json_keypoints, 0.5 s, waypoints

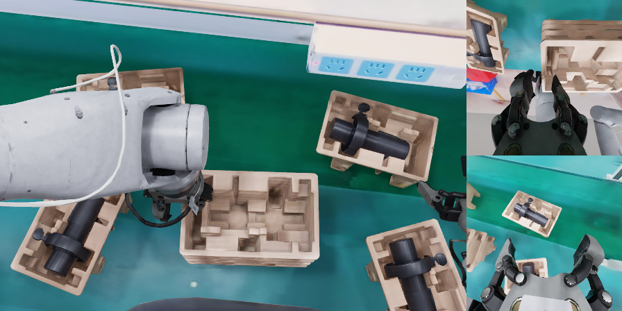R 460 -341 229, 79 23 -56, 28 -96 0, 121. L 346 103 258, -11 -1 -99, 9 -100 0, 33. Camera 186 2 1042, 31 4 -95, 12 -99 0
{"right": {"points": [364.8, -368.9, 296.3, 439.8, -273.3, 228.6, 479.7, -408.1, 228.5]}, "left": {"points": [359.5, 104.1, 377.1, 348.3, 76.6, 257.9, 343.4, 129.4, 257.9]}}

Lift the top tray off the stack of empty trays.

{"left": {"points": [359.0, 104.6, 351.2, 346.8, 77.8, 232.0, 342.0, 129.5, 232.1]}}
